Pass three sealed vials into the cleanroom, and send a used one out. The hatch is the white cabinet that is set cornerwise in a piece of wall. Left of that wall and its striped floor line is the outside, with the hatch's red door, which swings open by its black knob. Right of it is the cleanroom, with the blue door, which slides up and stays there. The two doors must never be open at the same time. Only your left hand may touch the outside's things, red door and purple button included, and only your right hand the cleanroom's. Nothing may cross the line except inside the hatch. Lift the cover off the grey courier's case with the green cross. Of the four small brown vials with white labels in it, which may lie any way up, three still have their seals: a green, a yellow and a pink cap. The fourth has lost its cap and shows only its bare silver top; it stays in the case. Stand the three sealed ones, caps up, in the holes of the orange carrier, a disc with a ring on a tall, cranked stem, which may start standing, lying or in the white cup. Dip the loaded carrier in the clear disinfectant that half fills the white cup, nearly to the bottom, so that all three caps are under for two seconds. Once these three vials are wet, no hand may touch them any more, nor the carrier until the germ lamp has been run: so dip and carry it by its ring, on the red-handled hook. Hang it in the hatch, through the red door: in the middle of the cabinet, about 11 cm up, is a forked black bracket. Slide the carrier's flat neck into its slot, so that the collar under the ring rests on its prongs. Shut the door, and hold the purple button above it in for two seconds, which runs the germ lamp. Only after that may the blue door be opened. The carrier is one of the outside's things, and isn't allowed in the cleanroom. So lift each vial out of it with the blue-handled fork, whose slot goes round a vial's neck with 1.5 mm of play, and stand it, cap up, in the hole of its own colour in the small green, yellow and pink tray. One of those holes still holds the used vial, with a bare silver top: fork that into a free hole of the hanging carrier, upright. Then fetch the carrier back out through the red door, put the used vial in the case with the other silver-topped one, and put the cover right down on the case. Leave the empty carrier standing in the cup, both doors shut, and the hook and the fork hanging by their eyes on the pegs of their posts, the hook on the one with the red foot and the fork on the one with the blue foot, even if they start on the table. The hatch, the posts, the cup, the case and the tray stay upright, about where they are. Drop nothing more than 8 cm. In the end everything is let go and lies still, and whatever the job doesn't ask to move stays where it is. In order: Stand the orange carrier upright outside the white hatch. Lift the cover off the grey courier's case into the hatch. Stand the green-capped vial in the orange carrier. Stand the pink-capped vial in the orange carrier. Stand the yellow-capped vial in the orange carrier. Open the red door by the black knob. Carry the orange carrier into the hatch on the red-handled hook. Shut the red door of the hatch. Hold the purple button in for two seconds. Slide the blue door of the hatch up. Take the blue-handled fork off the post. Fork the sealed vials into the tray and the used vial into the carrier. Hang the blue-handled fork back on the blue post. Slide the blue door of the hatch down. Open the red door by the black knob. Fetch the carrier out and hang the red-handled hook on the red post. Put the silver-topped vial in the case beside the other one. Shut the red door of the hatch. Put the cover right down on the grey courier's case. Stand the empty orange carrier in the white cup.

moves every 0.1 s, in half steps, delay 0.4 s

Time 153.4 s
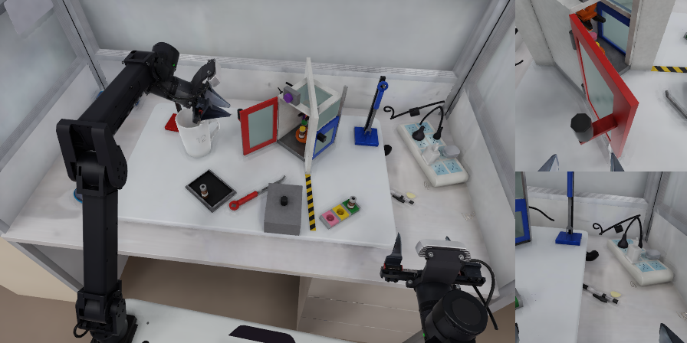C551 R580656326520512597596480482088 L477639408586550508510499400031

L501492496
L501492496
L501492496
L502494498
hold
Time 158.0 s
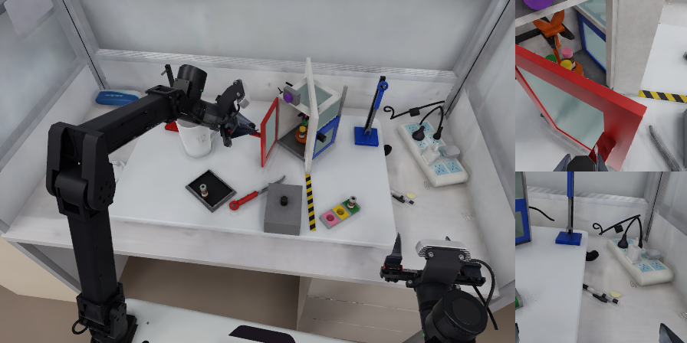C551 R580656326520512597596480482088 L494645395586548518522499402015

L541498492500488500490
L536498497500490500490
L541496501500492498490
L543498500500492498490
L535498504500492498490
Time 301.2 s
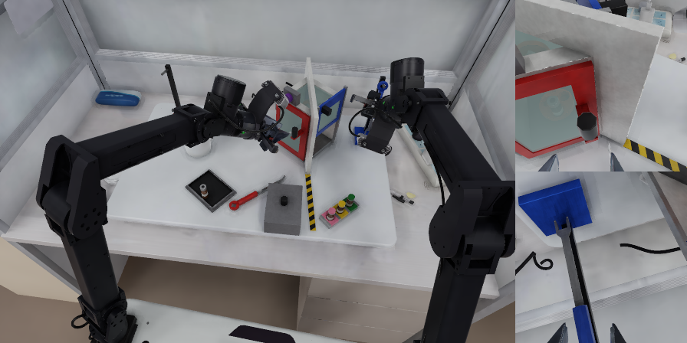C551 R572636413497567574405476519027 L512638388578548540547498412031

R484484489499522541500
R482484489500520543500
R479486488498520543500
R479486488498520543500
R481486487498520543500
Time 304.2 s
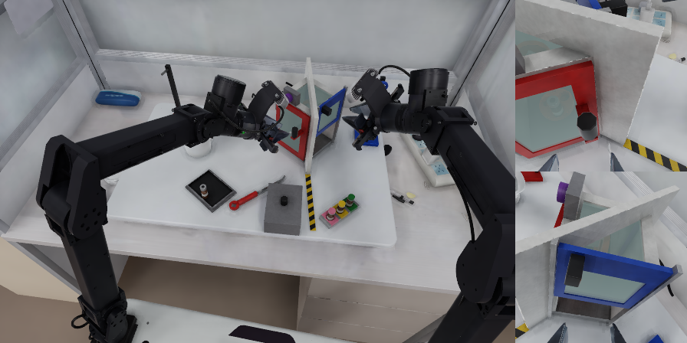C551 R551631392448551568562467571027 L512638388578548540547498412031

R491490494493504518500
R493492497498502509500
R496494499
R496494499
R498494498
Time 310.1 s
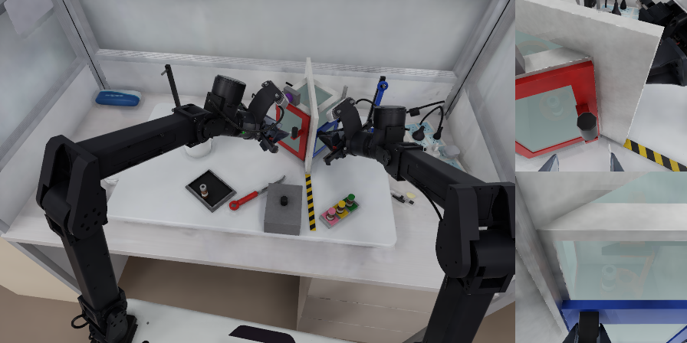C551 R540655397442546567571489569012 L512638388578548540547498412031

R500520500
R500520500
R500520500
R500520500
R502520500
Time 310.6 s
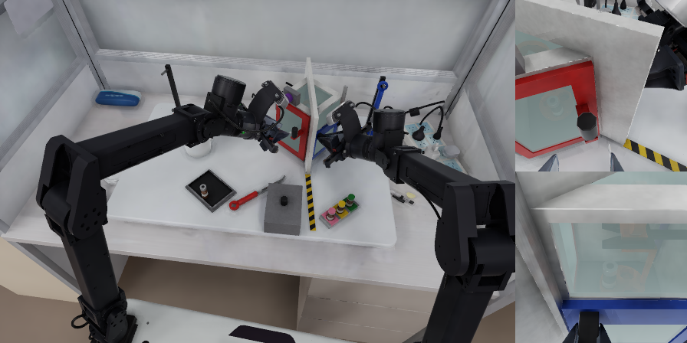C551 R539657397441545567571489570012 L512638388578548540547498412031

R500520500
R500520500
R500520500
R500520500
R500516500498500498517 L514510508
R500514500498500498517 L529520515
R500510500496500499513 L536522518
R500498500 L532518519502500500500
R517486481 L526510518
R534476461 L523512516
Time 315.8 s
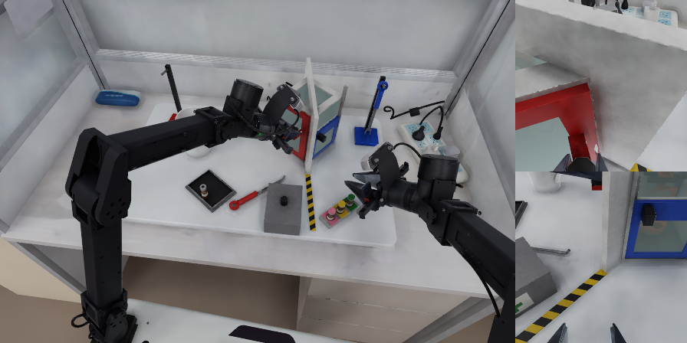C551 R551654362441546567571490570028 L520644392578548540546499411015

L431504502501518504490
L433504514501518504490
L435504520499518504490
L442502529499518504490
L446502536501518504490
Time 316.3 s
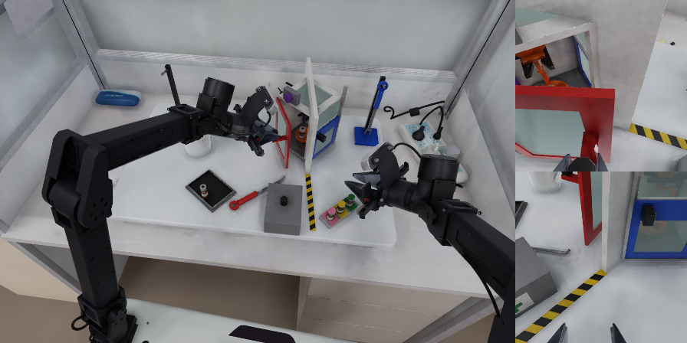C551 R551654362441546567571490570028 L505644391584547528532499405015

L466502525500510502490
L476502525500510502490
L482502522500514502490
L479500528500512502490
L490502514500508500490
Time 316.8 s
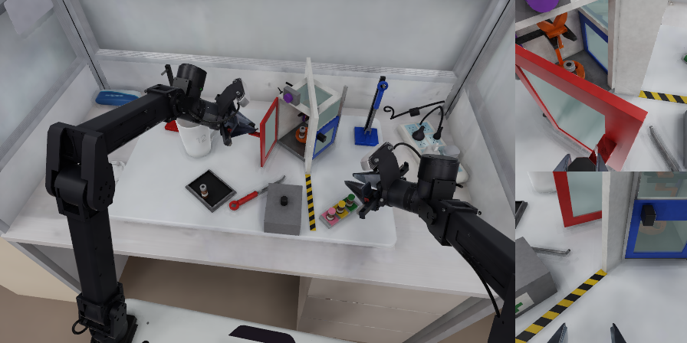C551 R551654362441546567571490570028 L491644399586548518522499402015

L495502507500508500490
L496500511500510500490
L496500513500510500490
L499500506500508500490
L499500504500508500490
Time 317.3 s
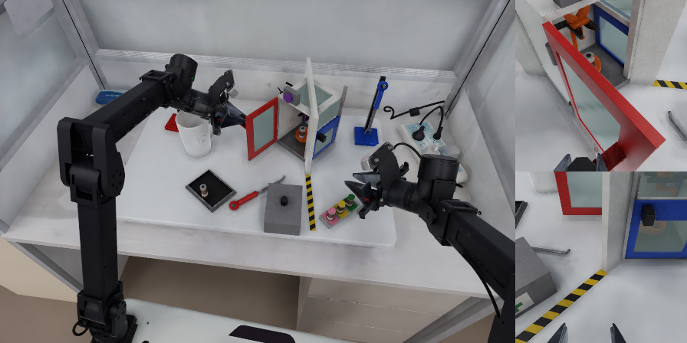C551 R551654362441546567571490570028 L487644405587548513515499401015

L499500506500508500490
L499500506500508500490
L500500502500506500490
L501500496
L501500494
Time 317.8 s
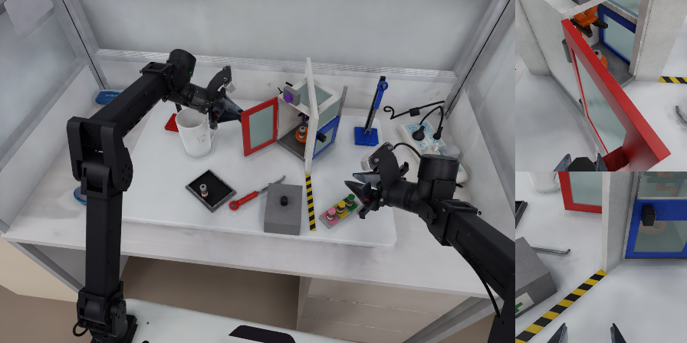C551 R551654362441546567571490570028 L486644409587548509511499401015

L501502494
L501500494
L501500494
L501500496
hold
hold
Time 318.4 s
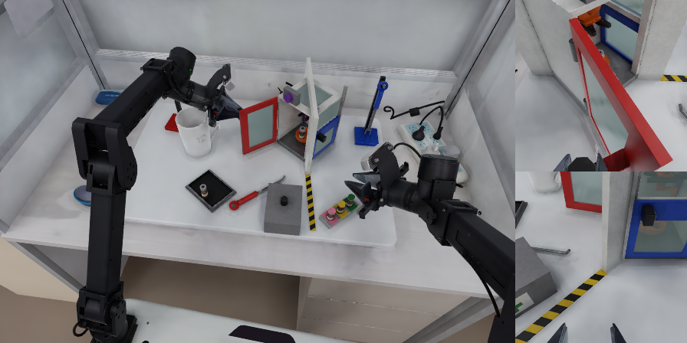C551 R551654362441546567571490570028 L485644410587548508510499400015

hold
L502500498500502500516
L500500500500502500516
L500500500498500500513
hold
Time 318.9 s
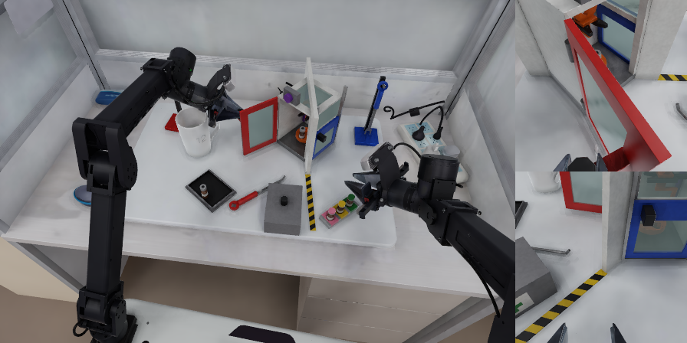C551 R551654362441546567571490570028 L485644410587548507509499400015

hold
hold
hold
hold
hold
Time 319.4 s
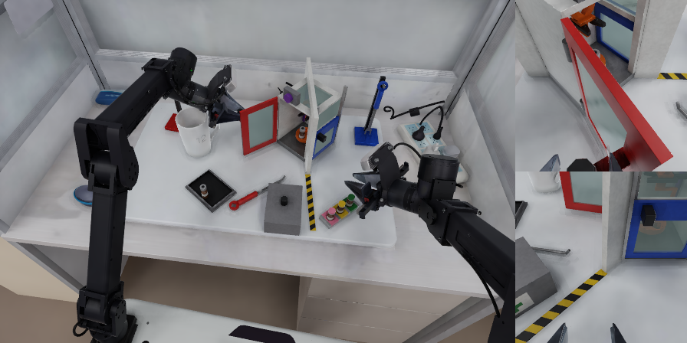C551 R551654362441546567571490570028 L486644410587548506507500400030

L475486494
L450472491
L455478464499492504500
L472488436499486508500
L492496434502484510500
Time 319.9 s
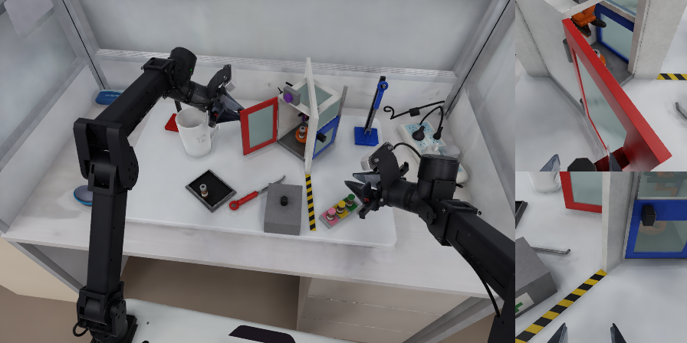C551 R551654362441546567571490570028 L485644409587549506508499400030

L499504439502484512500
L495514440501480514500
L494516436499478514500
L497506462501486508500
L502512465501484508500
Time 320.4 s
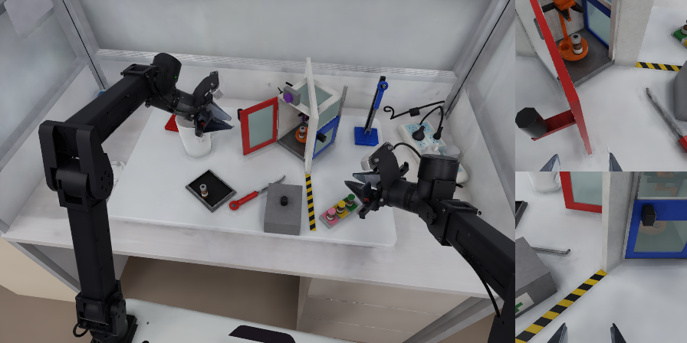C551 R551654362441546567571490570028 L478642397584553511516496401030

L505526452500480512500
L509530439499478514500
L506516466502484510500
L510526478500484510500
L521540470498480513500
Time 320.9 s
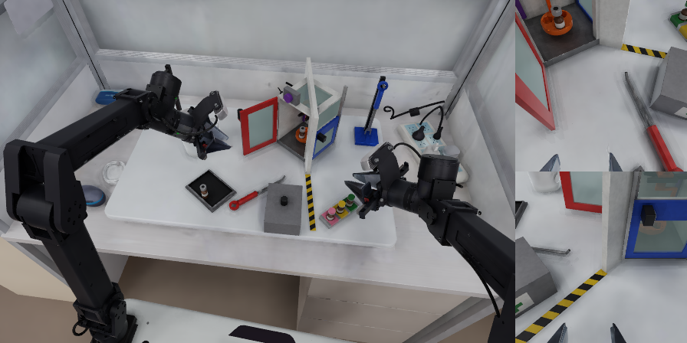C551 R551654362441546567571490570028 L478646383576561520529495404030

L525546461498478513500
L516528479501484508500
L513522492503484506500
L515524493503486506500
L517526491501488506500
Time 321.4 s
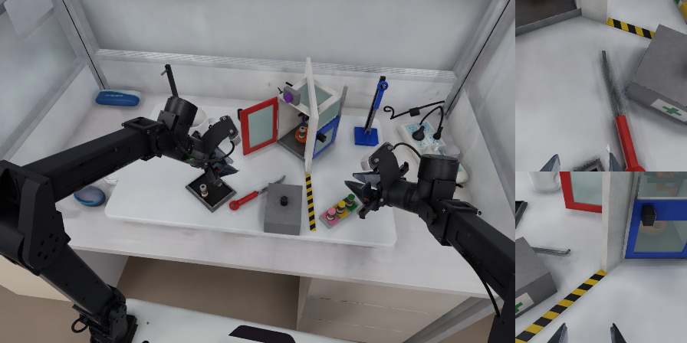C551 R551654362441546567571490570028 L482653370567570526541496409030

L513520494501490506500
L509516496503490504500
L508516497503492504500
L506514499503492504500
L506512501503494504500
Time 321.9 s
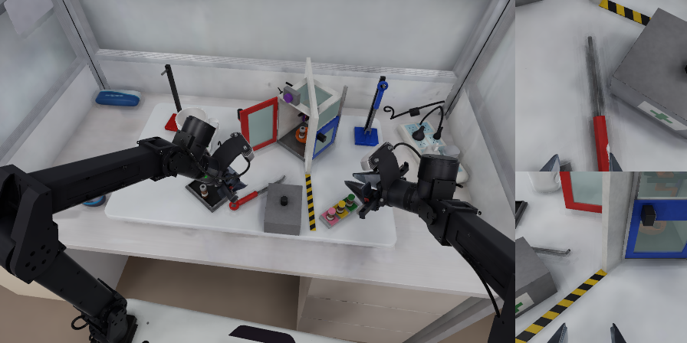C551 R551654362441546567571490570028 L486660365560574532549497413030

L506514499501494504500
L506516499501494504500
L502510502
L501506504
L499504504
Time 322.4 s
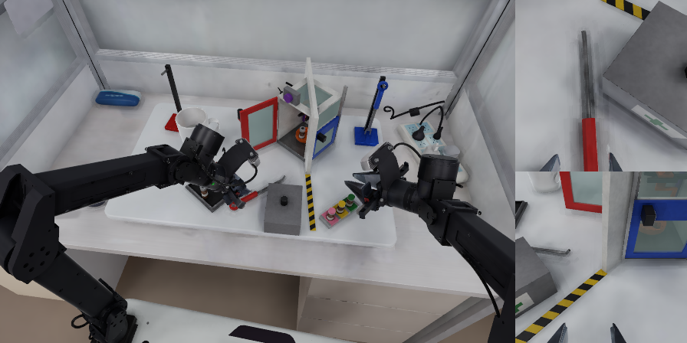C551 R551654362441546567571490570028 L488662364557575533553498415030

L499502504
L499502504
L499502506
L501502504
hold
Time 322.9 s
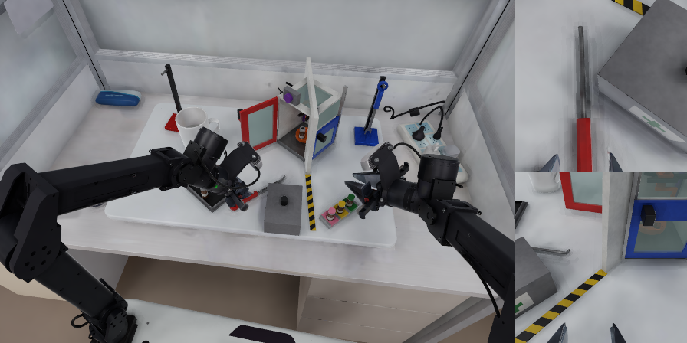C551 R551654362441546567571490570028 L489664363556576534554498416030

hold
hold
hold
L507518505
L512534510
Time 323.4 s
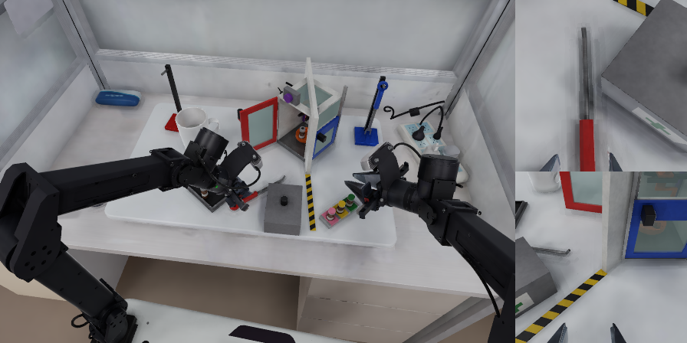C551 R551654362441546567571490570028 L489664363555576535555499416030

L510532510
L510522510502498500500
L512516510
L510518508
L507514507
L505512505
L507512505
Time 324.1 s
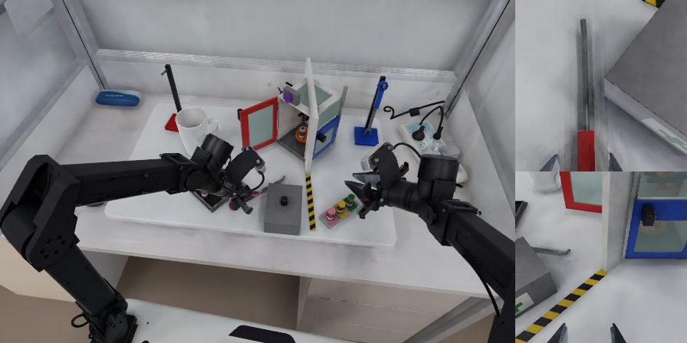C551 R551654362441546567571490570028 L491670365554576535555499416030

L507512505
L507512505
L505506503
hold
hold
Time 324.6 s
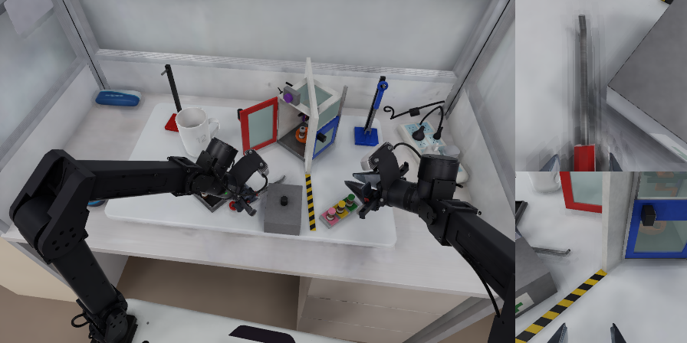C551 R551654362441546567571490570028 L493674366554576536555500417030

hold
hold
L500500500500500500470
L500500500500500500470
L500500500500500500484
L500500500500500500489
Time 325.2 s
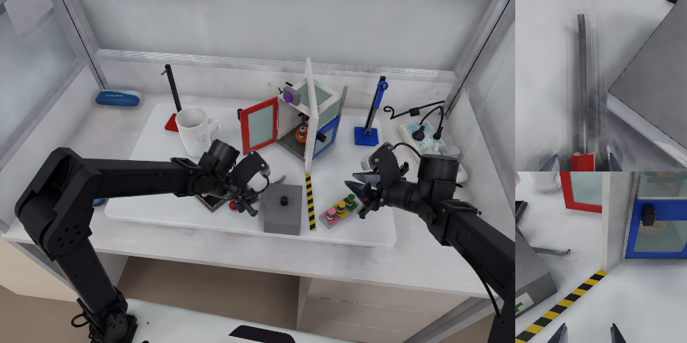C551 R551654362441546567571490570028 L493675367554576536555500417030

L500500500500500500489
L500500500500500500489
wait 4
L494470511500498500490
L488440523500496500490
L476422555500490498490
L464420580500486498490
L479420575498484500490
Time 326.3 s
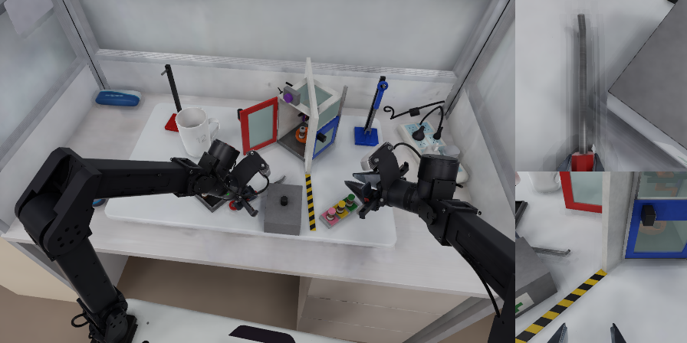C551 R551654362441546567571490570028 L493675367554576536555500417012

L505416558496484503490
L549412522496486501490
L569416498496482501490
L548454485494490501490
L511488494496494501490
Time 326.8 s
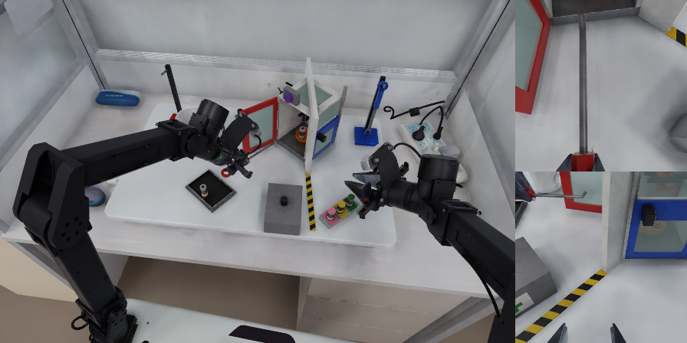C551 R551654362441546567571490570028 L489657383551575543564500424012

L488504502496494503490
L492500503
hold
hold
hold
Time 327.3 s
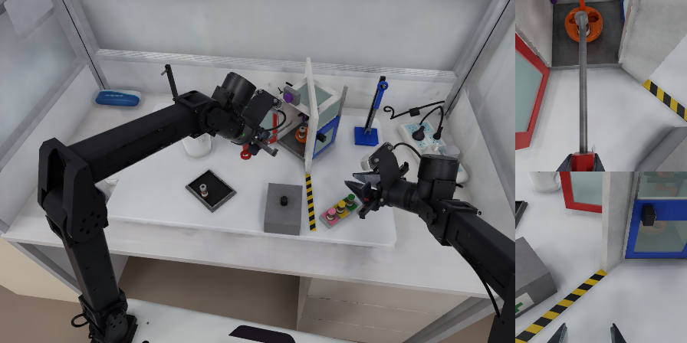C551 R551654362441546567571490570028 L499644385547576546570499429012

hold
hold
hold
hold
L522500518
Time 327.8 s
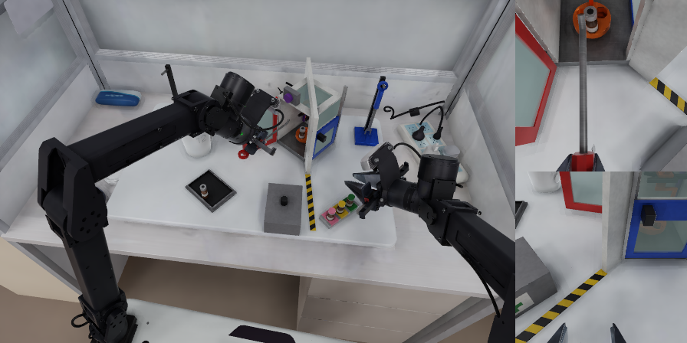C551 R551654362441546567571490570028 L499644384546576545571499429012

L541500537
L549502546
L547504546
L540502541500500500490
L534502532
L517502517
L515502516
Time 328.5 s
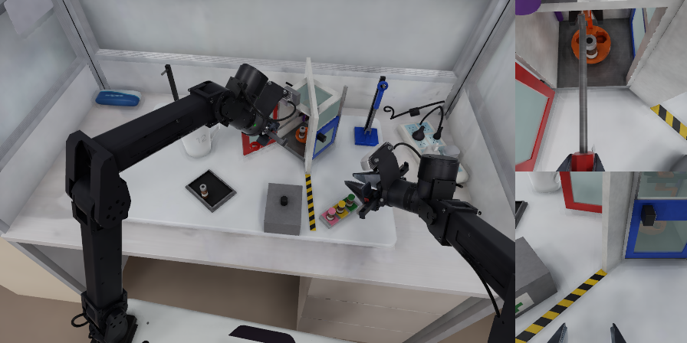C551 R551654362441546567571490570028 L507644392547576546571499429012

L517500517
L515502514
L505496503
L500486500
L498480500
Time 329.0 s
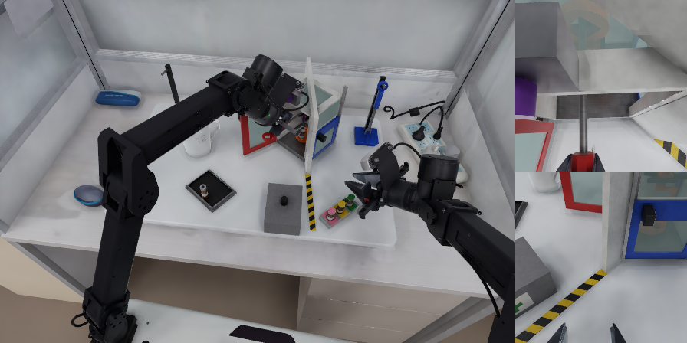C551 R551654362441546567571490570028 L515644399547575546571499429012

L498482500
L498486498
L498486498
L500486500
L500492502
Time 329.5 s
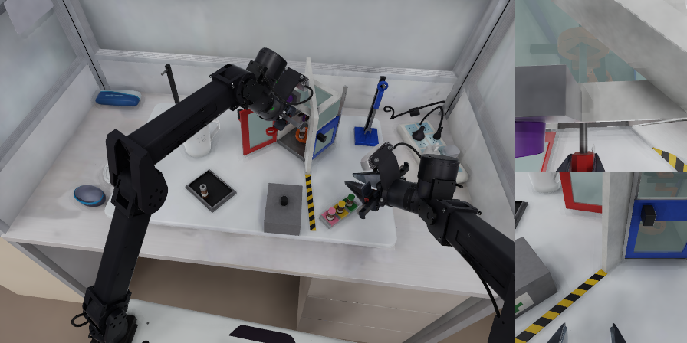C551 R551654362441546567571490570028 L516641400547575546570499429012

hold
hold
hold
hold
hold
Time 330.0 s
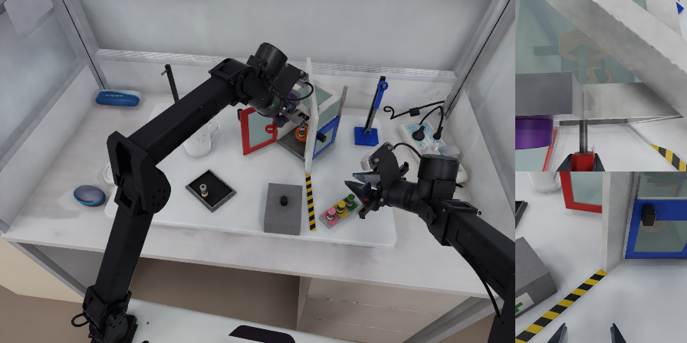C551 R551654362441546567571490570028 L515639400546576545571499429012

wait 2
L497496496
L492494491504500497490
L485492482
L480484481
L478488480
L476492478
L466494472
L459492463
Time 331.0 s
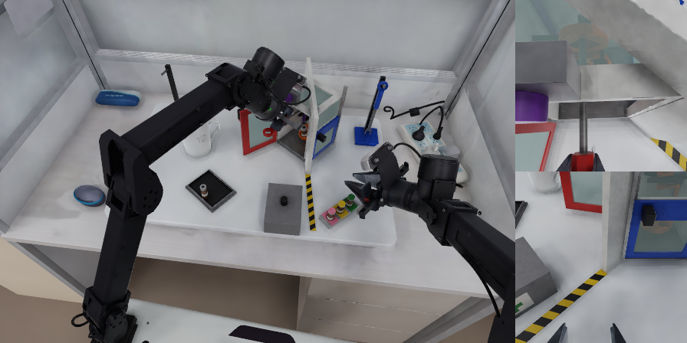C551 R551654362441546567571490570028 L513640397547576545571499429012

L456490457
L455490455
L449490454502500498490
L445488455502498498490
L466488472
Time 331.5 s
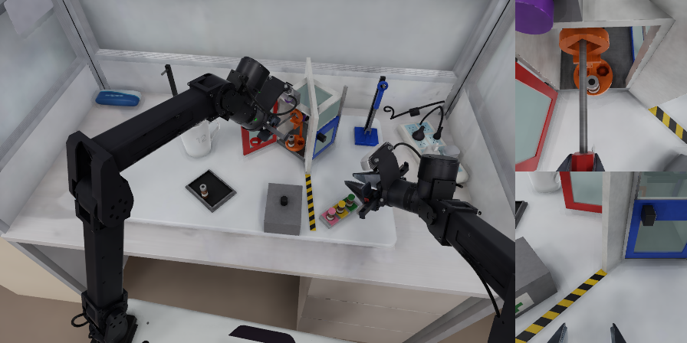C551 R551654362441546567571490570028 L505640390546576546571499430012

L465482478502496498490
L450480473500492498490
L448478473500490500490
L446478471500490500490
L439484464498488500490
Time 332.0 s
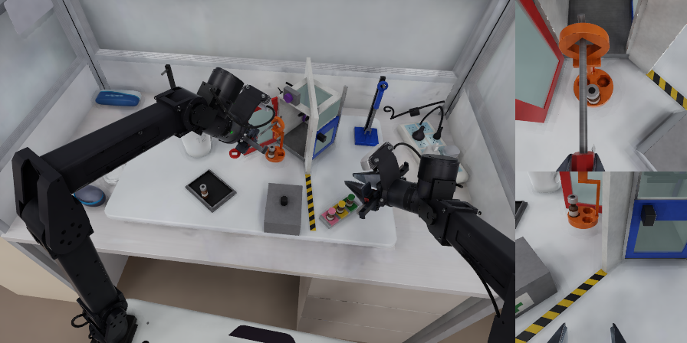C551 R551654362441546567571490570028 L494638380546575547573499431012

L445486467496490501490
L446482471498490500490
L441484466498490500490
L446486469496490503490
L446484469498490502490
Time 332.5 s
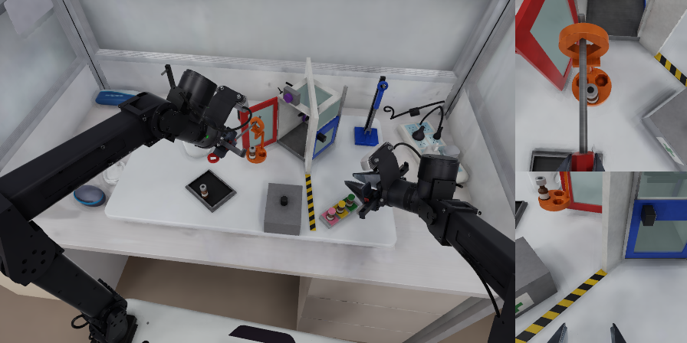C551 R551654362441546567571490570028 L482633373543574551578499437012

L441486464496488503490
L447486467498490500490
L446490471496490501490
L437492469496488501490
L448494469496492501490
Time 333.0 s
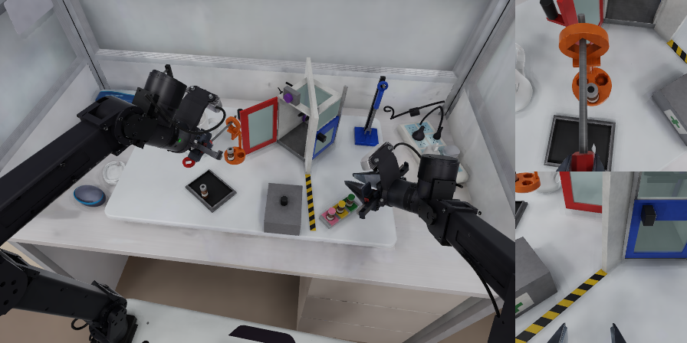C551 R551654362441546567571490570028 L468627366538574555583499444012

L444502472496492503490
L438512473496490503490
L443512476496492501490
L446520481498492500490
L442530484496492501490
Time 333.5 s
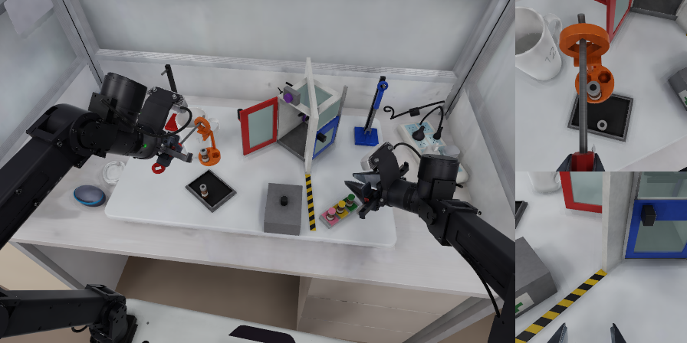C551 R551654362441546567571490570028 L456623360533574559588499453012

L449526489498494500490
L452530493498496500490
L448536493498496500490
L455532496500496500490
L455532496502496500490
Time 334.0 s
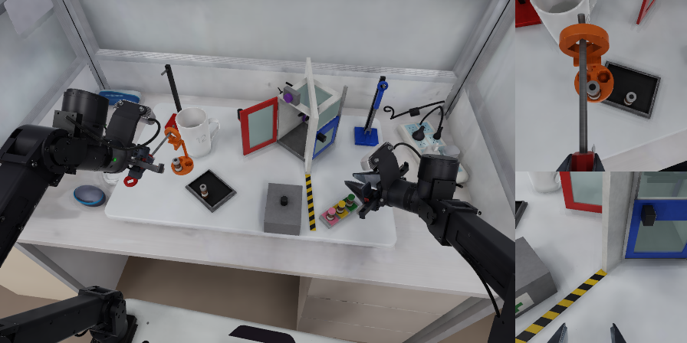C551 R551654362441546567571490570028 L439627356525575561593499464012

L455532498502496498490
L457530498500496500490
L480516500
L486512499502502498490
L484514499501500496490
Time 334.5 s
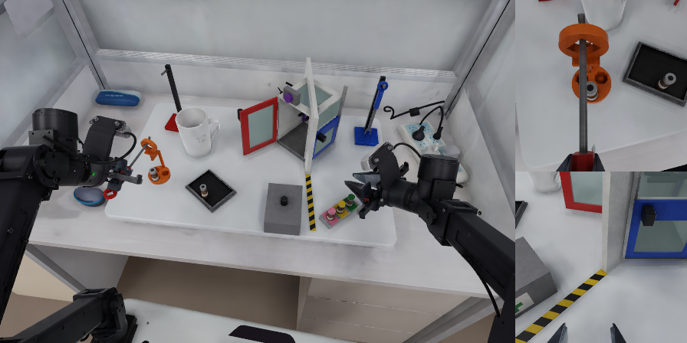C551 R551654362441546567571490570028 L428635355520575562595499470012

L482516499
L486514501502500498490
L492512499
L492510499
L494508501500502498490
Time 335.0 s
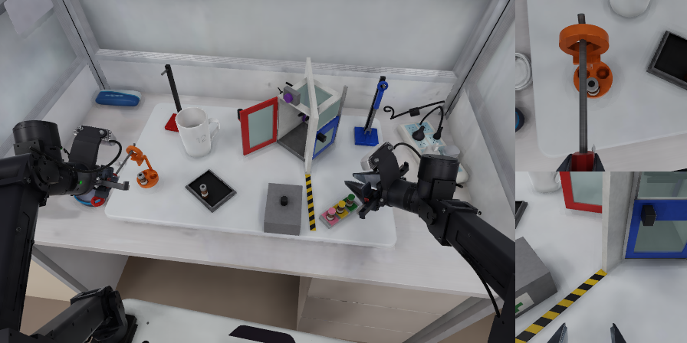C551 R551654362441546567571490570028 L420639354517576563597499475012

L494508501
L494510499
L498508498499502496490
L504506499
L506502501
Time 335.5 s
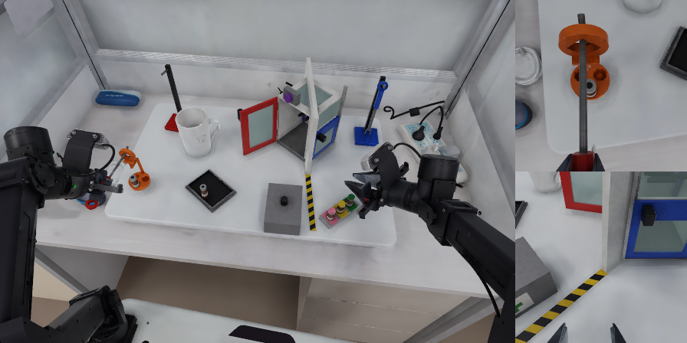C551 R551654362441546567571490570028 L417641354515575564597500477012

L506502501
L506502501
L508502501
L506502501
hold
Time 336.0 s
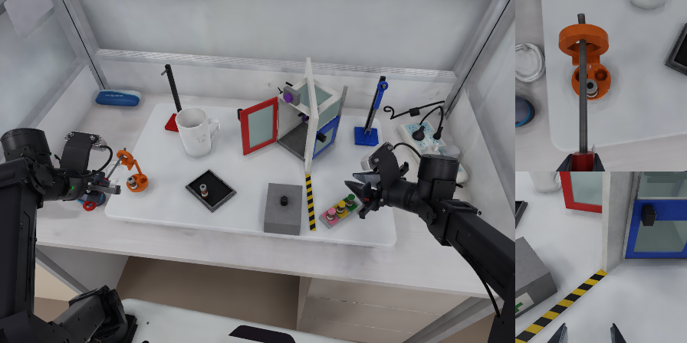C551 R551654362441546567571490570028 L415642354515576564597500478012

hold
hold
hold
hold
hold
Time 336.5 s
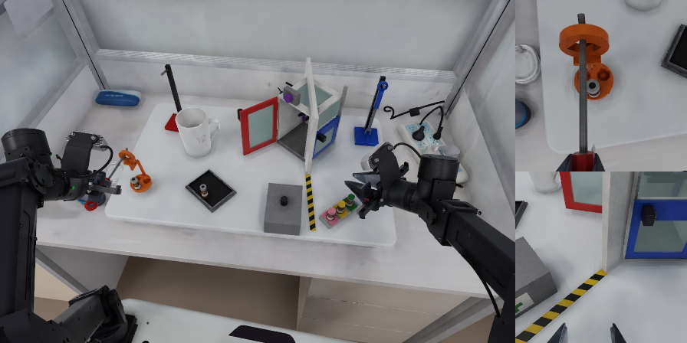C551 R551654362441546567571490570028 L416642354517575564597498477012

L500510498
L500522498
L500528498
L498526500
L498524500500500502490
L498526500
L498518498
L496506499
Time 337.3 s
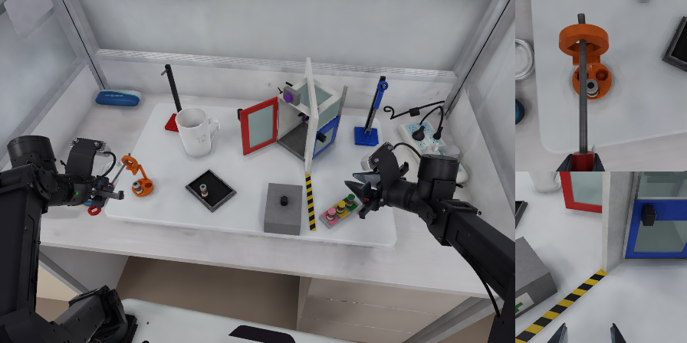C551 R551654362441546567571490570028 L416647354517576563597498476012

L493502485
L491502473
L492504467
L498506476
L500508480
